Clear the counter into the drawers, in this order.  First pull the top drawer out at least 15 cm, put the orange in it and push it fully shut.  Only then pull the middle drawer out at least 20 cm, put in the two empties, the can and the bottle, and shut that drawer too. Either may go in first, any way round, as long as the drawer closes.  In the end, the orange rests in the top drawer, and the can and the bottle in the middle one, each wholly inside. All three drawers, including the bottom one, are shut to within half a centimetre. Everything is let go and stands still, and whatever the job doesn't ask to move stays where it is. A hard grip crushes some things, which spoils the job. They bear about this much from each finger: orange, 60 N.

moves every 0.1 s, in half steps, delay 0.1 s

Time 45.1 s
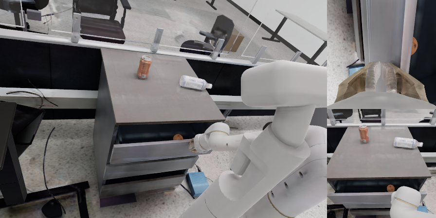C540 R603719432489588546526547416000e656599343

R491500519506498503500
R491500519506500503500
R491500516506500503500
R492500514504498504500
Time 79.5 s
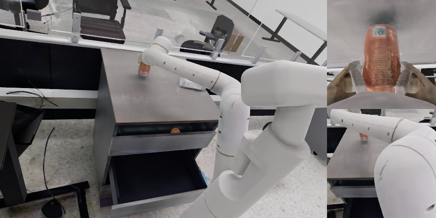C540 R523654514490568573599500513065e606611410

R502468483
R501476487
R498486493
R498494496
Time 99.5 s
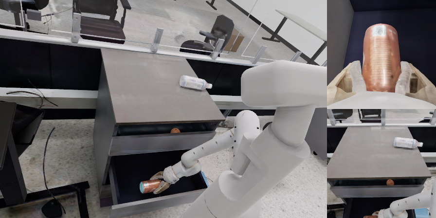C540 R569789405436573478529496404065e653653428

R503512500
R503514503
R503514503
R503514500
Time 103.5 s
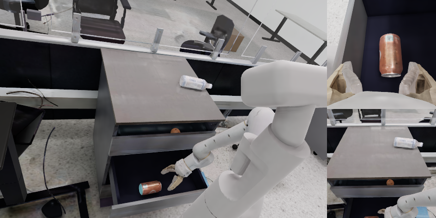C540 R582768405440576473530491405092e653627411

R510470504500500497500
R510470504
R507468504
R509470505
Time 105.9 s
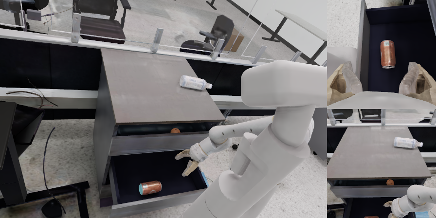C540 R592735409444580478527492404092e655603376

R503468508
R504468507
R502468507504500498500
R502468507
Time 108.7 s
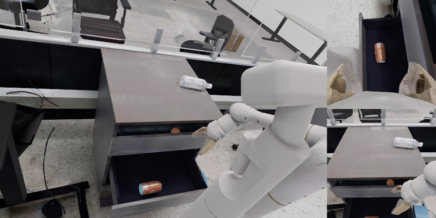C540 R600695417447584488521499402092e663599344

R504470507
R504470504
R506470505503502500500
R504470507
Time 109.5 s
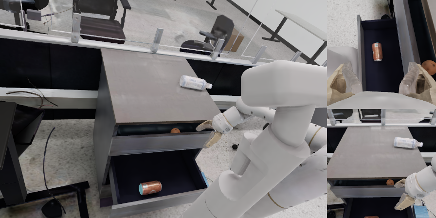C540 R602683419448585491519501402092e665599340

R504470507
R504470507
R506474511503502500500
R505476515
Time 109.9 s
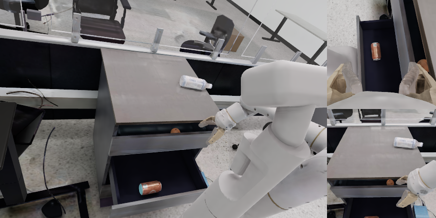C540 R603678421449586493519503402092e665599338

R505474515503502497500
R503476517
R502476518503502500500
R502476518
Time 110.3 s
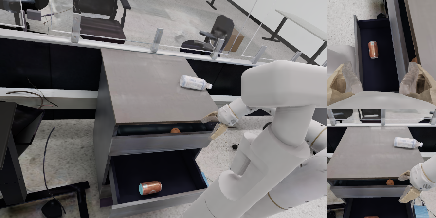C540 R605673425450586495517505402092e665599339

R503476517501502499500
R502480516
R501484520503500500500
R499486524504502498500
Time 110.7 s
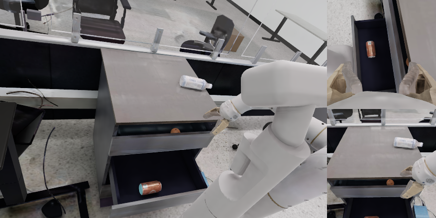C540 R606669428450587497516506401092e665599340

R499488527
R499488527501500499500
R499490527503500497500
R499490527
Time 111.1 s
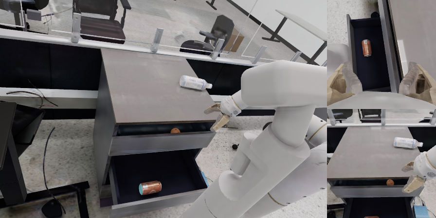C540 R606666434452588500515508401092e664599344

R499488527503502500500
R498490526
R498492526501500499505
R498496528503500497505
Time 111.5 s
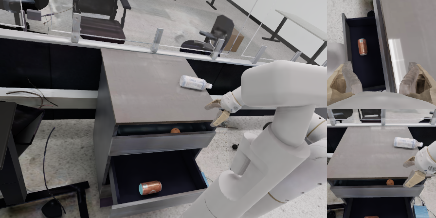C540 R607664439452588502514510402094e663599347

R497498530
R497498530503502500500
R497498530
R498498531501502499500
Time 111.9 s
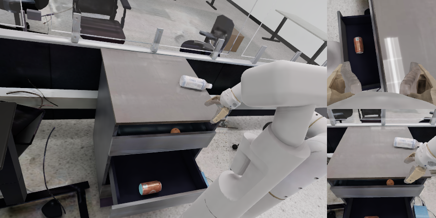C540 R607663445453588504513511402097e662599351

R498498531
R495498528501500499500
R495500528
R497500530504500498500
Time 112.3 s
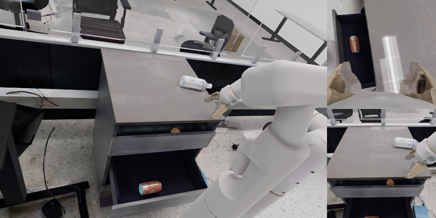C540 R607663451454589505513512402097e661599356

R498500531
R497498530
R497500530501502499500
R497500530
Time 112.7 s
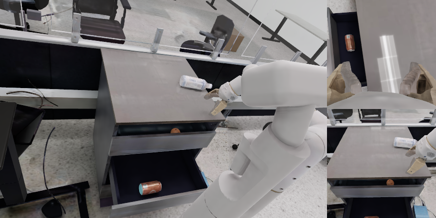C540 R608662457455589507512514402097e659599360

R495498531501500499500
R497500530503500497500
R495500528
R495498528503500500500
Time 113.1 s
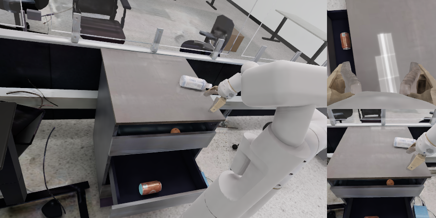C540 R608662463456589509511516402097e658600365

R497500530
R498500531503502500500
R497500530
R495498531501502499500
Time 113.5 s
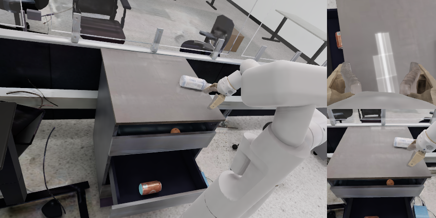C540 R608661468456589511510517402097e656600369

R495500531503500497500
R495500528
R495498528501500499506
R497500530501502499506
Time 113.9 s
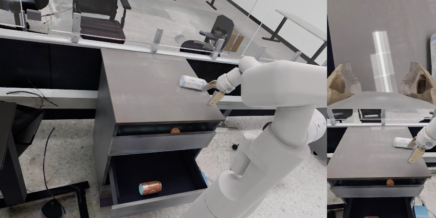C540 R608661475458590513510519402099e654601373

R497500530
R497500530503500500500
R495500528
R495500531503502497500
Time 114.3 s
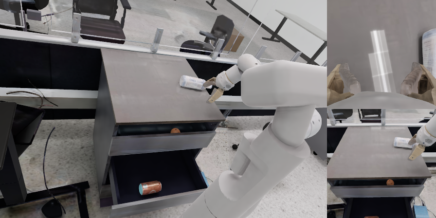C540 R608660480458590515510521403102e652602378

R495500531
R495500528
R495500528503500500500
R495500528
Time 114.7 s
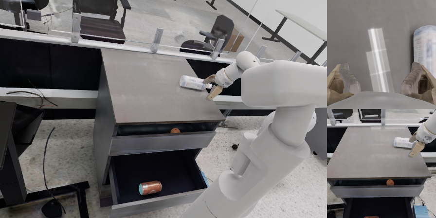C540 R609660486460590517509522403102e650603383

R495498531503500500500
R495500531
R494500530501500499500
R494500530
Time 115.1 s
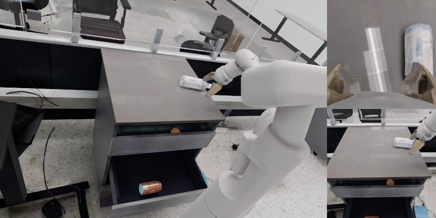C540 R609659493461590519508524403102e648604387

R495500528501502499500e495512526
R495502528501502499500e497512524
R499502527501500499505
R500500530501500499505
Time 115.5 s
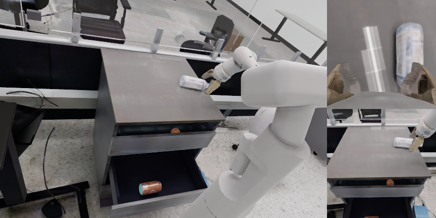C540 R609659498462590520508525403104e646606392

R498500528501502499500
R495502526
R495502523503500500500
R494502521
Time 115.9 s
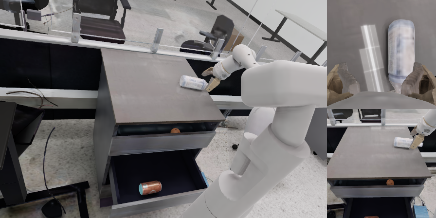C540 R609659503463590522507526404107e644608396

R495498520
R495500517501500499500
R495502514
R495500514
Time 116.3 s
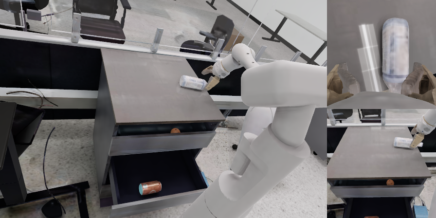C540 R609658507464590523507527404107e643609399

R495500511
R492500509
R493500507
R495500509500500500500
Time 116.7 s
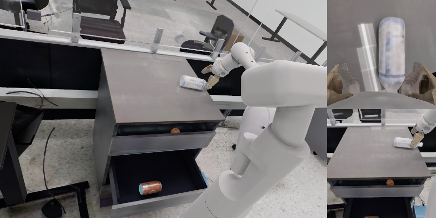C540 R609658509464590523507528404107e642611401

R496500510
R493500510
R493500510501500501500
R493500510
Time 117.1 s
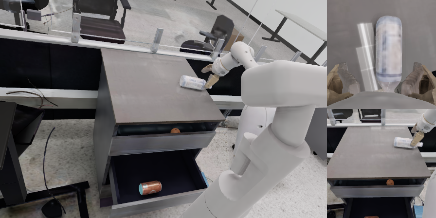C540 R610658511464590524507528404107e641611403

R493498510
R496500510501500499500
R496500510
R495500509
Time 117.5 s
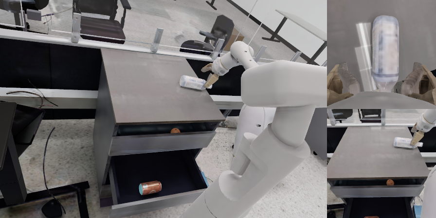C540 R610658513465590525506529404107e640612404

R495502506
R493500502
R494500500
R494500500
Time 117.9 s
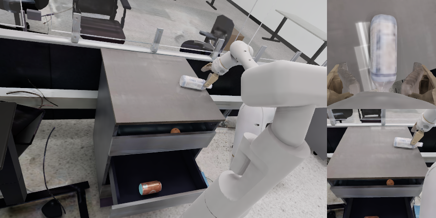C540 R609658514465590525507529404107e640613405

R494500500
R494500500
R494498500
R494498500
R496500499
R496500499
R496500499
R496500499
R496498499
R496498499
R496498499
R496498499
R494496500
R494496500
R496496499
R497498500
R497498500
R492508503
R489520506
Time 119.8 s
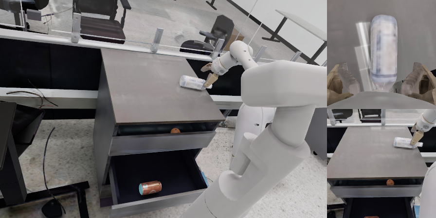C540 R609659514465590525507529404107e640613405

R489522506
R489524506
R488526507
R486530506
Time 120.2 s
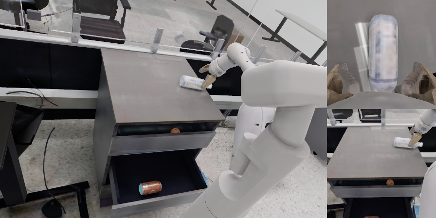C540 R607663515465590525507529405107e639613406

R487524505
R489524506
R488526507
R485530508
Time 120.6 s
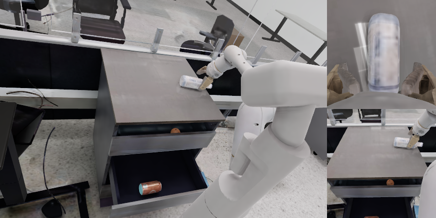C540 R605668517465590525507529405107e639614406

R489524506
R489524506
R488528507
R489526506
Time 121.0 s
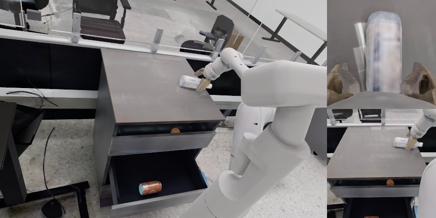C540 R603672518465590525507529405107e638614407

R492514503500500500460
R496506502500500500460
R497502500500500500460
R497502500500500500460
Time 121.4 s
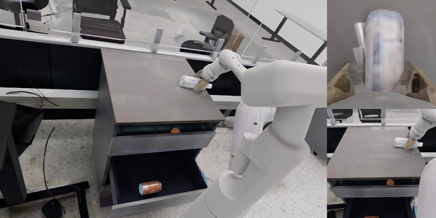C540 R603674518465590525507529405062e638615408

R497502500500500500460
R497502500500500500460
R497502500500500500460
R497500500500500500460
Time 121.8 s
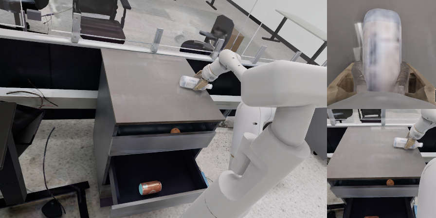C540 R603674518465590525506529405059e638615408

R500490494
R501480490
R501478490
R503474491
R505470489
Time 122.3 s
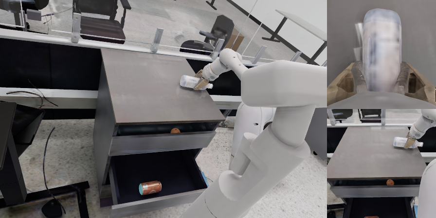C540 R603671516465590524507529404059e639614407

R508466488
R507466490
R505468489
R504466487
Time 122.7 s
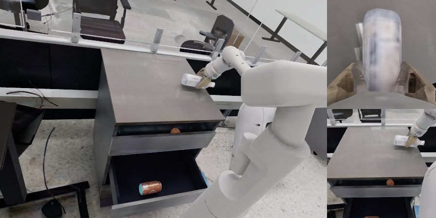C540 R603666514465590525507529404059e639612405

R505474491
R503484497
R501494499
R501494499
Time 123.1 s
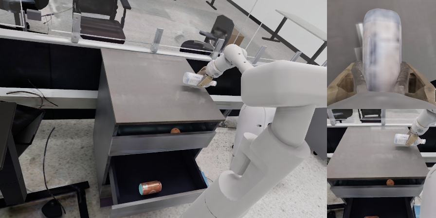C540 R604663513465590525507529405059e640611403

R503494500
R503494500
R503496500
R503496500
R503496500
R503496500
R503496500
R503496500
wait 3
R501498487
R501496476499500499490
R502494472500500497490
R499496472498498496490
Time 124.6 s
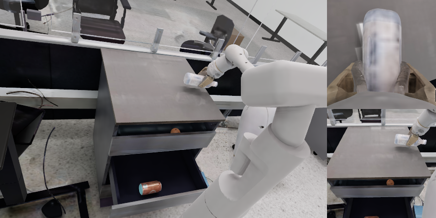C540 R605663509466591524507528404059e641610400

R499494472
R499496472500498497490
R500496470500498497490
R498494470500498497490
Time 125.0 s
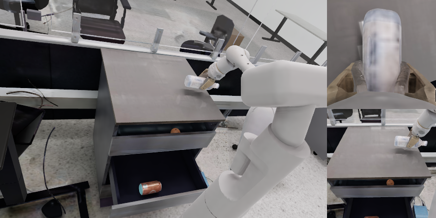C540 R605662503467592523508527404059e643607395

R500494470498498496490
R500496470
R499496469500498497490
R499496477
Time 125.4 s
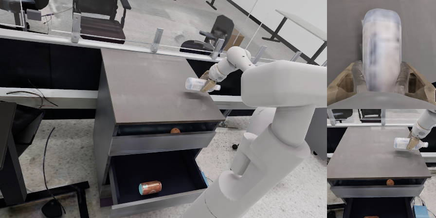C540 R606662497470593522510526404059e644605391

R499494477500498497490
R499498475
R498496470498498496490
R500496470
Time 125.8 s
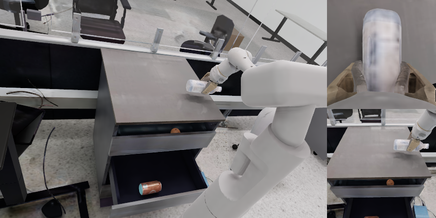C540 R607661492471594521511525404059e646603387

R500496470498498496490
R502496472
R500496470500498497490
R500496470498498496490
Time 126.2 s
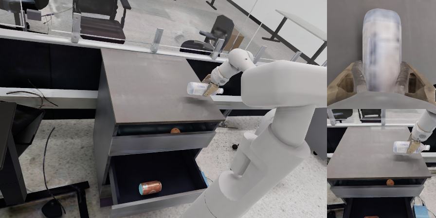C540 R607661486473594520513524404059e648602383

R499496480
R497498480
R499498475500498497490
R502496472
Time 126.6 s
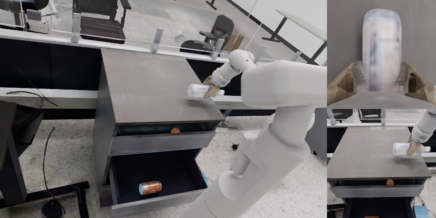C540 R607660482475595518514522403059e650601379

R502496469498498496490
R502496469
R500496470498498496490
R502496472
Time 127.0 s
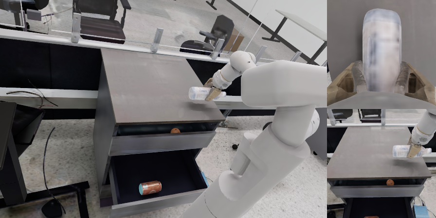C540 R608660475477596517515521403059e652600375

R500496470500498497490
R501498482
R502498480500500497490
R502500474498500496490
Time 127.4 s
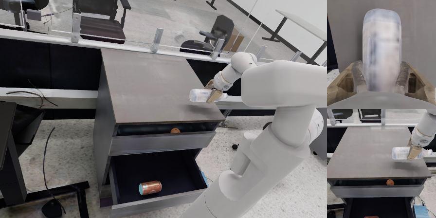C540 R608660471478596516516520403059e654600371

R502496469
R503496470498498496490
R503496470
R502498472500498497490
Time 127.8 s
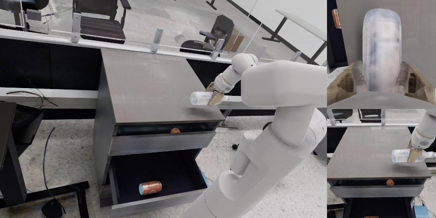C540 R609659465481597515517518403059e656599367

R503496470498498496490
R506496470
R502498480
R502498480500498497490
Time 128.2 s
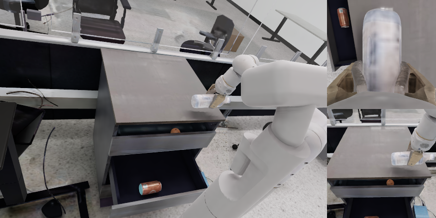C540 R609658460482597514518517403059e657599364

R503498476
R505498472498498496490
R505498469
R503498470498500496490
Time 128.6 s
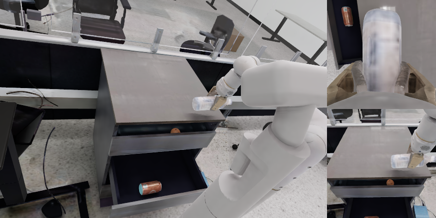C540 R610658454484598512520516403059e659599360

R506496470
R505496472501498496490
R505496469500498494490
R502498480
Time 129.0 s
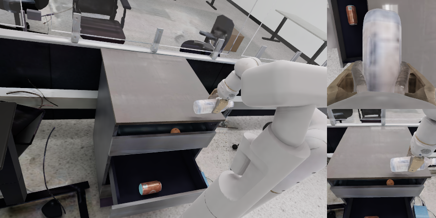C540 R611657448487598512521514403059e661599357

R502498483
R503500476500500497490
R505498469498500496490
R505496469
